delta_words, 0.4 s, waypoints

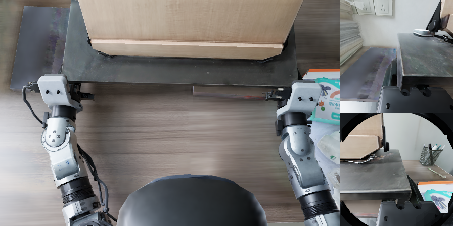R 248 632 255, 4 9 100, 100 -1 -4, 13. L -207 641 273, 5 9 99, 100 -2 -5, 15. Camera 712, 0 97 24, 100 0 0

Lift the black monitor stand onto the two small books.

R left 54 down 2 away 1 tipaway 0 close 13 L left 55 down 3 away 1 tipright 1 close 15
